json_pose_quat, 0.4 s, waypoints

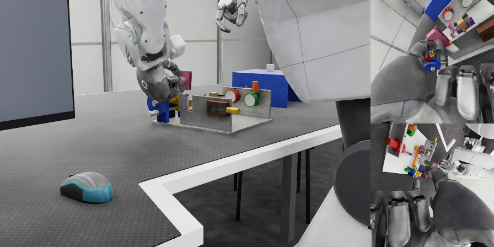R 460 -213 266, -51 41 -75, -85 -16 50, 26, tips -51 -79 195, -48 -112 195, -28 -79 94, -8 -80 88, 11 -86 81. L 395 102 131, 7 -99 -9, -1 9 -100, 19, tips -47 85 188, -47 115 190, -26 85 90, -5 87 85, 13 92 75. Camera -397 926 251, 67 -72 -20, -73 -68 0
{"right": {"position": [0.460, -0.213, 0.266], "rotation": [0.031, 0.675, -0.648, -0.350], "gripper": 0.026, "thumb": [-0.051, -0.079, 0.195], "index": [-0.048, -0.112, 0.195], "middle": [-0.028, -0.079, 0.094], "ring": [-0.008, -0.080, 0.088], "little": [0.011, -0.086, 0.081]}, "left": {"position": [0.395, 0.102, 0.131], "rotation": [0.024, -0.029, 0.739, -0.673], "gripper": 0.019, "thumb": [-0.047, 0.085, 0.188], "index": [-0.047, 0.115, 0.190], "middle": [-0.026, 0.085, 0.090], "ring": [-0.005, 0.087, 0.085], "little": [0.013, 0.092, 0.075]}}

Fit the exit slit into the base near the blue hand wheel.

{"right": {"rotation": [0.031, 0.675, -0.649, -0.351], "gripper": 0.028, "thumb": [-0.051, -0.080, 0.195]}, "left": {"position": [0.396, 0.094, 0.129], "rotation": [0.024, -0.029, 0.729, -0.683], "gripper": 0.002, "thumb": [-0.047, 0.084, 0.189]}}
